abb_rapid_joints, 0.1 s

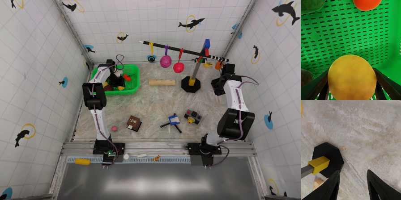R joints -14 87 74 -53 0 60, 347 -392 167, 41 -11 -91, -89 -29 -36, 37. L joints -1 127 105 -61 13 4, 456 264 63, 13 -23 -96, -11 -97 22, 54. Camera -177 1 945, 50 4 -87, 1 -100 -4
T_ROB_R: MoveAbsJ [-13.8,86.6,74.2,-52.9,-0.2,60.3], vmax, fine, tool0;
T_ROB_R: g_MoveTo 36.6;
T_ROB_L: MoveAbsJ [-1.2,126.5,104.9,-61.1,13.2,4.4], vmax, fine, tool0;
T_ROB_L: g_MoveTo 53.5;

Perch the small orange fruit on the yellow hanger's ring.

T_ROB_R: g_MoveTo 35.9;
T_ROB_L: MoveAbsJ [-1.1,121.7,109.5,-69.6,12.1,4.6], vmax, fine, tool0;
T_ROB_L: g_MoveTo 48.1;
